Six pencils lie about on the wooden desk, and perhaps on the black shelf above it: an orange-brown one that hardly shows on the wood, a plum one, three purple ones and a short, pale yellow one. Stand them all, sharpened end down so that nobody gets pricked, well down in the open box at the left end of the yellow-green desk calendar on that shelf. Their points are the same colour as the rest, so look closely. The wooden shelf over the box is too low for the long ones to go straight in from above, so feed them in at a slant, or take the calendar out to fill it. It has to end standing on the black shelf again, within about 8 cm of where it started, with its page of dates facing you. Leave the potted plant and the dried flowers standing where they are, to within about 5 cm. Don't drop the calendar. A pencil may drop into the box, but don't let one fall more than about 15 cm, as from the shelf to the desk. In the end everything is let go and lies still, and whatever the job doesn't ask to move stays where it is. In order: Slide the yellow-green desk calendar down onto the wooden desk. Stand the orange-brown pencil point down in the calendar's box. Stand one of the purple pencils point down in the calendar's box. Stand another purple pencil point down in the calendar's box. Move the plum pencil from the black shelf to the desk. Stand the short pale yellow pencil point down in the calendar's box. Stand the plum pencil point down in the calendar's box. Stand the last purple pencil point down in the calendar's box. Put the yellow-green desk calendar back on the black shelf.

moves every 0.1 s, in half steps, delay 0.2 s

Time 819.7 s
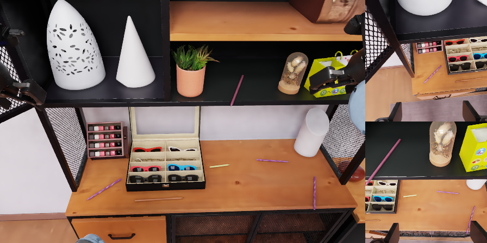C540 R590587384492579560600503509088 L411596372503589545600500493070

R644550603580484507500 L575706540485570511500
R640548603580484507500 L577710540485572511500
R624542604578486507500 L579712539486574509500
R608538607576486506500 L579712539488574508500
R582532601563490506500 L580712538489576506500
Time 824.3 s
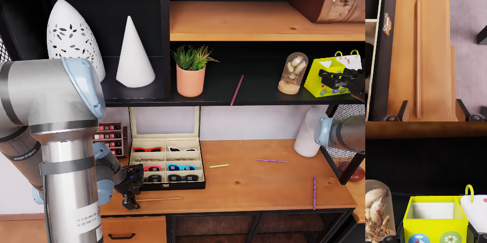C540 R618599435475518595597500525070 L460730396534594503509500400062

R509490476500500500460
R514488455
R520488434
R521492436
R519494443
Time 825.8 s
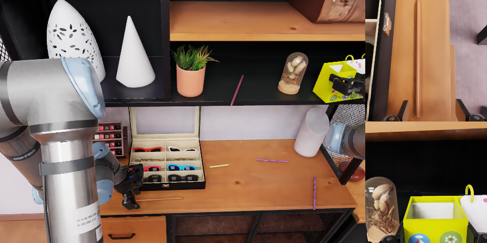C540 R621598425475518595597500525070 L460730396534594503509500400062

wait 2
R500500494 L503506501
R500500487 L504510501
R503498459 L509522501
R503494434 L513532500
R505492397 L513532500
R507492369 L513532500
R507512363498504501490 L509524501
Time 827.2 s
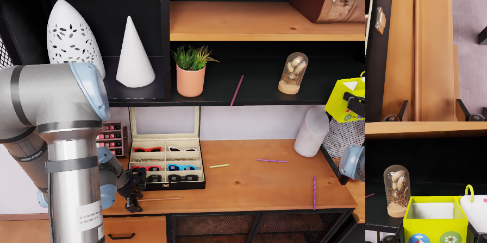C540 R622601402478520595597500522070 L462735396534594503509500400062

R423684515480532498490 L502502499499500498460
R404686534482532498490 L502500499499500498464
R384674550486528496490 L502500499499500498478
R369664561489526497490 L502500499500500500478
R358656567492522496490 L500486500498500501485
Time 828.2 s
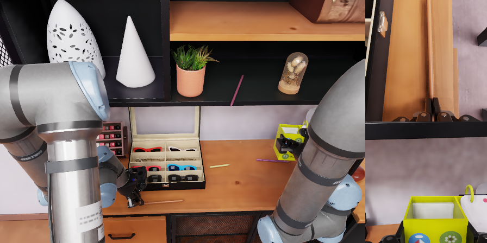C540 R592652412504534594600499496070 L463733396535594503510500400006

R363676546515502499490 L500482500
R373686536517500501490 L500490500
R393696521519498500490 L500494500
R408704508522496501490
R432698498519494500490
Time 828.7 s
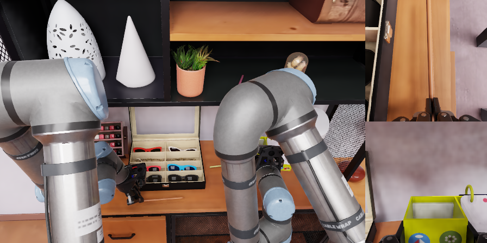C540 R571676421507528596600499493070 L463729396535594503510499400006

R449690492517494501490
R469664489513494500490
R482638489509496501490
R491602492
R496574495
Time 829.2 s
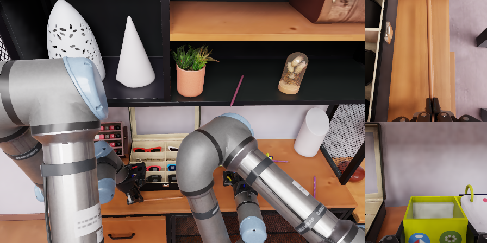C540 R560707421504519598600499496070 L463728396535594503510500400006

R499548496
R499530498
R501518497
R501510497
R501506497500500500518
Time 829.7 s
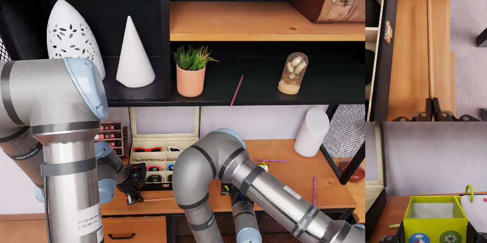C540 R559716421504518598600500496070 L463729396535594503510500400006

R499504498500500500518
R499502498500500500518
R500502500500500500518
R500502500500500500515
hold
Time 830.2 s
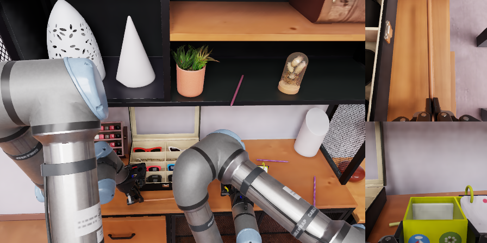C540 R559716421504518598600500496080 L463729396535594503510500400006

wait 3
R500498494
R500498487
R504494467 L507494502504506501494
R507492447 L514490504506510500494
R534492438494500502475 L542470513518526498494
R558490434491498503475 L568454521528542497494
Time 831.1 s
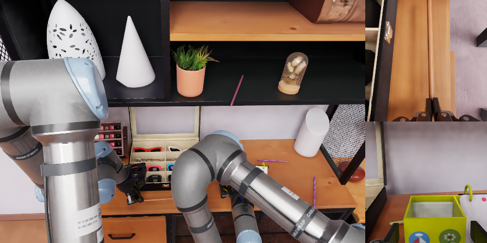C540 R559716418504518598600500496088 L463729396535594503509500400006

R604494450484496508475 L606426532543564496494
R642496469476494510490 L634404541556580496494
R678500483468494513489 L655384547567594499494
R699502490460496513500 L670372553576602500494
R710508484448500515500 L677364555582606504494
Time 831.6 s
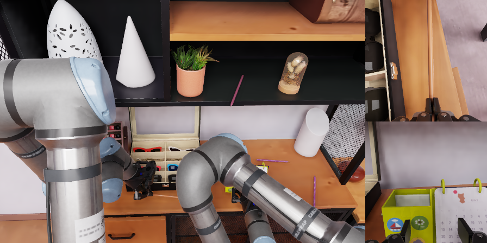C540 R570716412502524597600502498063 L474721400538592510485517403006

R718512476440504516500 L681360555585606507494
R712520458427510516500 L683358555586606511494
R705526444418518515500 L683358555589604514494
R692532436411526513500 L685360556590602518494
R678536434406532510500 L687362555592600522494
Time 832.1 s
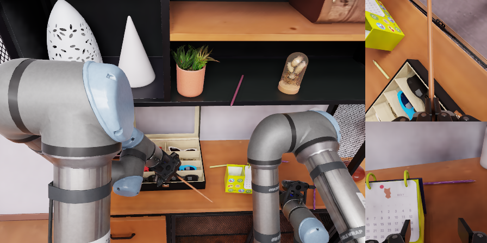C540 R601718410500550587600508495062 L500701408545586525439550439006

R666540442408536510500 L690366557596598527494
R659544453410540507500 L692370558597596531494
R637544469423536505500 L695378559600594534494
R621542483435532503500 L699388560599590538494
R588532492454524503500 L699402558598586541494
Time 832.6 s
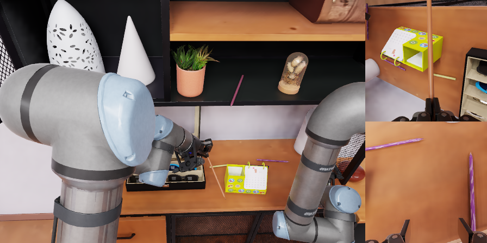C540 R628724403508583555597506476062 L529680417553576539417555506006

R561524499471516501500 L696414557598580541494
R536514501484508501500 L671446546586568537494
R520508502492504501500 L646476538575558534494
R511502501 L598518522554540524494
R506500500 L559550507537528517494
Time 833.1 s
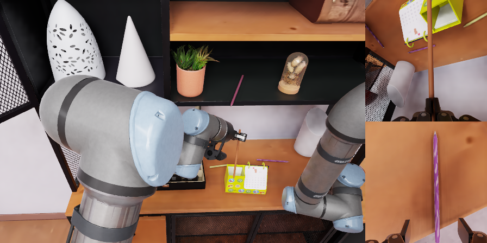C540 R640730401512594533593501464062 L557666426558564550424520562006

L527574497520516510494
L503590491511508507494
L491598486506504504494
L484602482
L481596481
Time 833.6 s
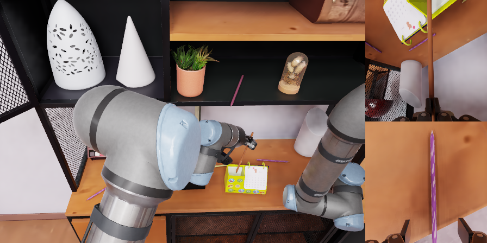C540 R641730401512594532593500464062 L567672428560559553434500575006

L480588484
L484568489
L487552492
L492534494500500500520
L494524496500500500520
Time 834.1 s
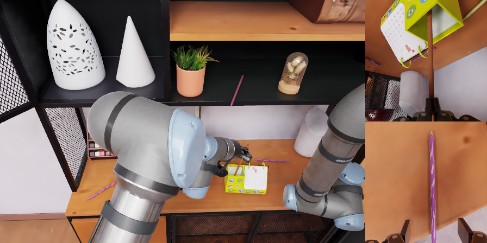C540 R641730401512594532593500464062 L564685425560559554434499575006

L495516497500500500520
L496512499498500501520
L497508499498500501513
L497508499
L497506499
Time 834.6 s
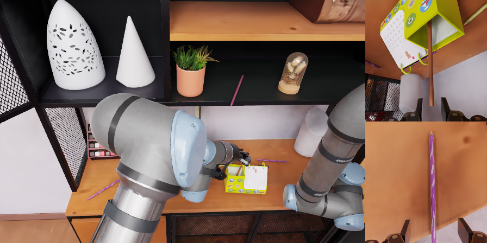C540 R641730401512594532593500464062 L564688425560559554434499575026

L497506499
hold
hold
hold
hold
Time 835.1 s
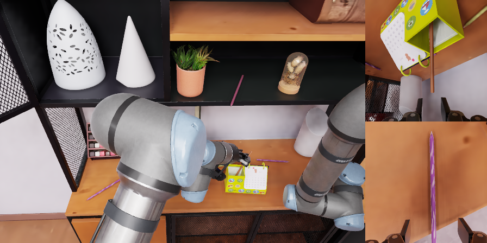C540 R641730401512594532593500464062 L563688425560559553434499575026

hold
R501506502 L497494499
R501512504 L494488496
R503524508 L478474484
R506532511 L464458474
R506532511 L428454461501494504536
R506530511 L396452455501490508536
R505524509 L355470452499484515536
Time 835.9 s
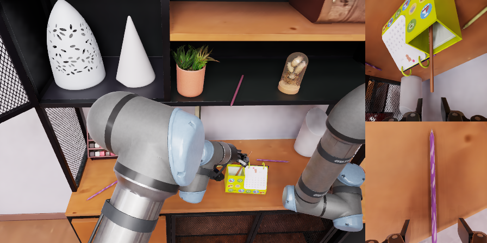C540 R642733402512594532593500464062 L560686422560560553434499575026

R504518507 L323486452496480520536
R504512505500500500460 L299506455495478523525
R503506503500500500460 L283520457492476526510
R501504504500500500460 L274530460491478524500
R501502504 L270538463489480525500
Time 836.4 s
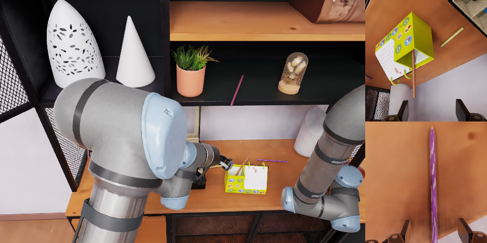C540 R642735403512594532593500464062 L539684416551565557428495570062

R501502504500500500460 L267544466487482523500
R501502504500500500468 L268548468484484522500
R501500502500500500478 L270554474482486521500
R503500501500500500478 L270558476479490520500
R502486499500500500492 L273566483475492521500
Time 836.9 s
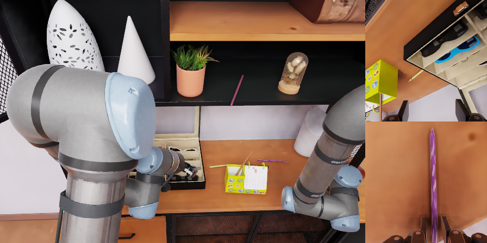C540 R642736404512594532593500464016 L504690411536574557422490562062

R501474497500500500495 L273570490472496522500
R499460498500500500495 L277580501466500524500
R499448498500500500495 L279586509462502525500
R500456500 L289596524453508529500
R500468500 L296604541447512530500
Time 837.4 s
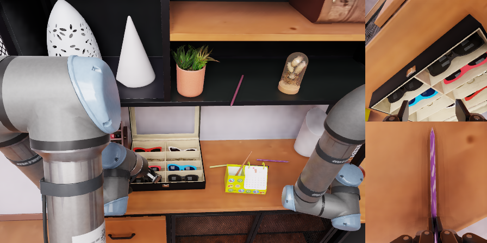C540 R643734404512594532593500464006 L470701409524585547422489561062

R500480500 L318616555440516535500
R500488500 L335622568436520536500
R499492498 L370614567442520534500
R499496498 L401604563449518530500
L436580547463514521500
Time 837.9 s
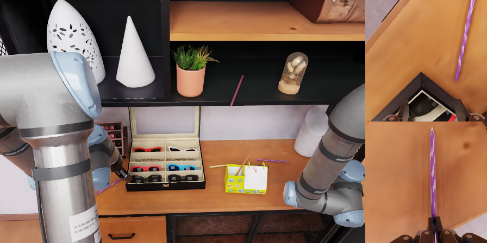C540 R643729404512594532593500464006 L441718416511597520427494568062

L460558532475510515500
L479536520486506509500
L489520512493502504500
L496510508
L499504504
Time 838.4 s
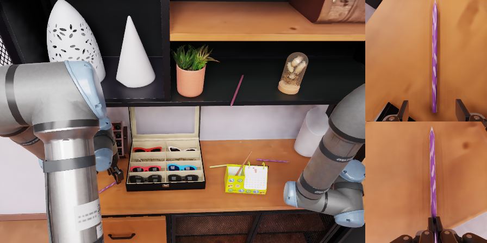C540 R642729403512594531593500464006 L430729422501600501432500573062

hold
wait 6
R494494502501504504495 L497504499
R488488502504510507495 L496510499
R465466503511532520495 L493522498
R444444504517550532495 L491534497
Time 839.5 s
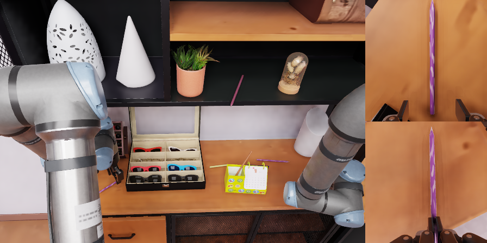C540 R642729404512594532593500463006 L430730423500600500432500573062

R415410510525580551495 L491534499
R391386515530602566495 L493534498
R370362522531620580495 L496526499
R357348527532630588495 L496518499
R348338532529636598495 L498512501500500500460
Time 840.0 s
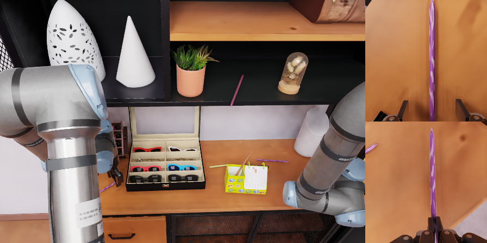C540 R631718405504592540570526434006 L429735422500600499432500573062

R342334538527638605495 L497506499500500500460
R336330545523638613495 L497504499500500500460
R329328551522640621495 L497502499
R325332557519640631495 L496502499500500500460
R319334563517640640495 L496502499500500500464
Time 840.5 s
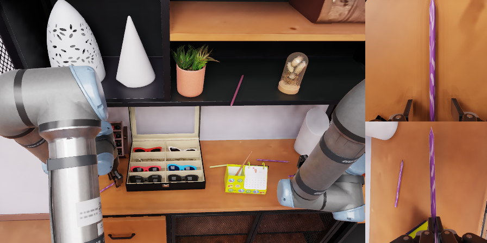C540 R611697410493584553501553416006 L429736422500600499432500573036

R316344568517636650495 L497502497500500500478
R312354576517632659495 L497502497500500500478
R314376579519622664495 L499492496500500500485
R316396581521614670495 L499484498500500500494
R331434574522598659495 L501458491500500500494
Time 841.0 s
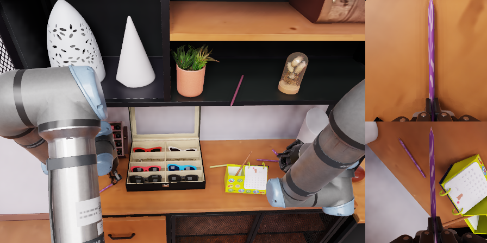C540 R593680417484574566437544436006 L429736422500600500432500573006

R344470563520582647495 L501434489500500500494
R369510544517562621495 L501412485
R394544525514544592495 L502398480
R423572505510526560495 L502408480
R447588493505514534495 L502422482
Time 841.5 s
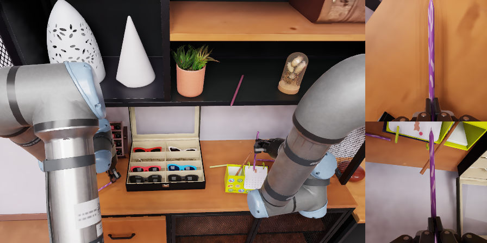C540 R573673427474552581404494473006 L429730420500600499432501573006

R461594486503506516495 L503448489
R471596482501504508495 L502466493
R477588482 L501480497
R480580485 L500488500
R485562488 L500492500
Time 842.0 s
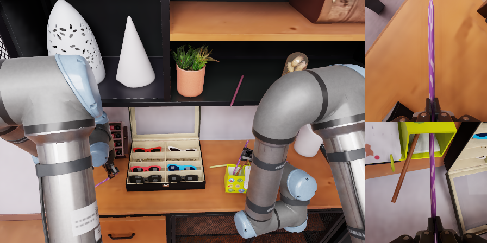C540 R564686426472544585405476481006 L429720418500600499432501573006

R489546491 L501496502
R494528494500500500521
R497516497500500500521
R497508499500500500521
R498504501500500500521
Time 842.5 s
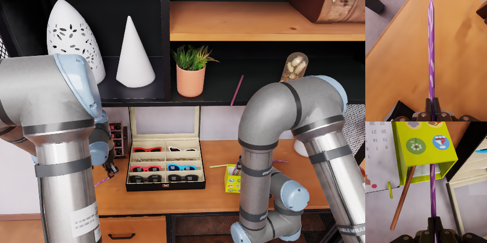C540 R562695425472544585405475482006 L429719418500600499432501573006

R500502500500500500509
hold
hold
hold
hold
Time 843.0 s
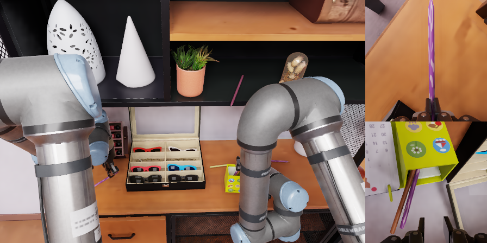C540 R562695425472544585405475482027 L429719418500600499432500573006

R501496496 L509500495503502497494
R503492491 L516498492504502492494
R508478472 L553494482512502479494
R511462456 L585490471518504466494
R507432441496498499522 L630478461527506449494
R504406429491498499522 L668470452535510435494
R488378428486496496522 L697454451542512429494
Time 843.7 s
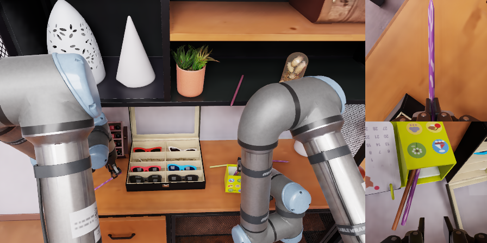C540 R563694422472545585405475482027 L434719417507600504433502574006

R474360429482496496521 L714442452545516428494
R459346436479498494507 L723426459547518432494
R448340439479500494500 L727414466547520438494
R442336446479502494500 L726402477544520443494
R439336449481504494500 L724398484540520451494
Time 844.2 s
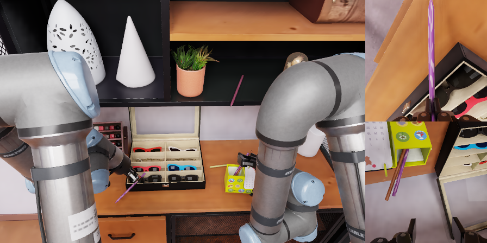C540 R559672411472552581405475482049 L467711410545586524441508580006

R436332454481508494500 L721392493536522456494
R434326459480512492500 L718388503533522461494
R435318471480518490500 L716386514528522465494
R435308484477524487500 L715384525525522468494
R446304508471534482500 L716388535521522468494
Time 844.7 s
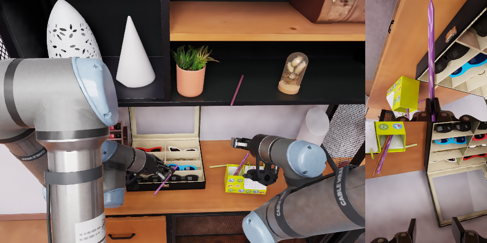C540 R550650406476560576404477487048 L497697409565568533451504587006

R453300530467544477500 L716392541517524469494
R474318560461554473500 L719404549514524466494
R493336585458560470500 L723412554509526465494
R508376592461558473500 L721432556506526460494
R521416594466552475500 L721446556502526457494
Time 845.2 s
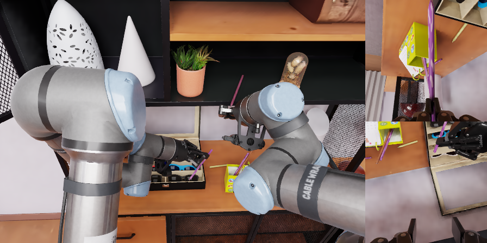C540 R542625409493572569401484507048 L529680416579553532462502592006

R522454573477538482500 L696478548501524458494
R520480552485524488500 L671504538497520459494
R513494532491514492500 L621538521497516467494
R508500516494508496500 L577564508496512476494
R505500509 L537584496497508486494
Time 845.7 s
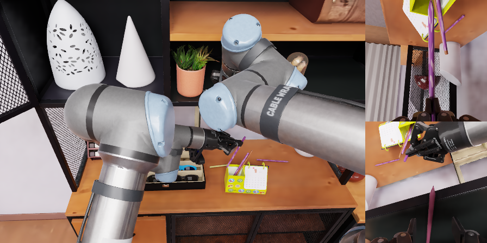C540 R543613421517581556405498531048 L560673424592534522474507596006

R505500503 L509598489499504492494
L491602486
L482604485
L478596486
L479586488
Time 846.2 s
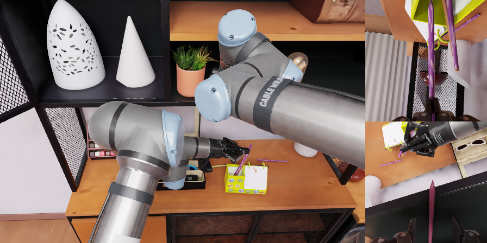C540 R544613423520582554406500534048 L567687424595526518479510597006

L484566489
L487550492
L490532495500500500520
L493520498500500500520
L496512499500500500520
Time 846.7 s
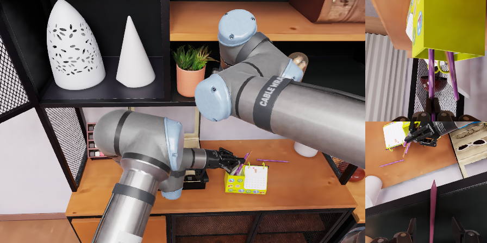C540 R544613422520582554406500534048 L564697422595526518479510597006

L497508499500500500520
L498506501498500501513
L498504501
hold
hold
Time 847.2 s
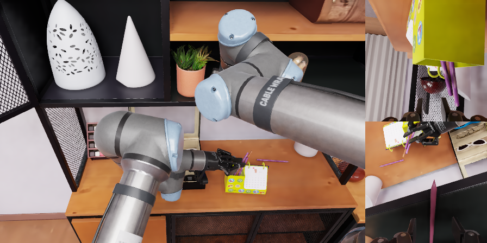C540 R544613422520582554406500534048 L564698422595526518479510597026

hold
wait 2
R501506502
R502512506
R503522509
R505532515
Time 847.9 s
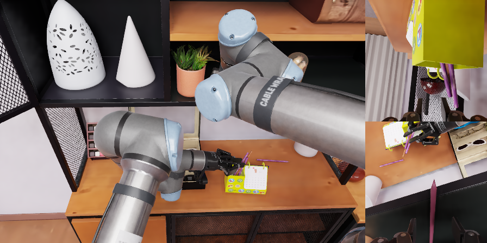C540 R544613423520582554406500534048 L564699422595526518479511597026

R505534515
R505532515
R506526513
R505518509
R502514506500500500460
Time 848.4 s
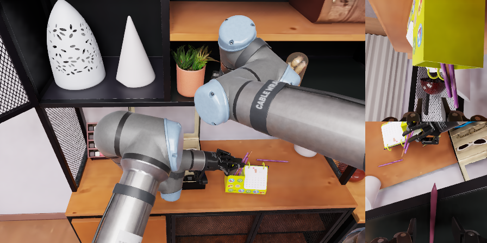C540 R545616424520582554406500534048 L564699422595526518479511597026

R501508504500500500460
R501506502500500500460
R500504500
R499504498500500500467
R499504498500500500481
